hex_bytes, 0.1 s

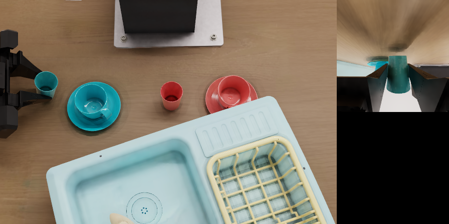R -227 752 332, 78 61 10, -11 -2 99, 31. Camera 787, 0 93 36, 100 0 0

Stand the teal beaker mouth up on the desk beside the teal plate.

80C80180D800800800FFF
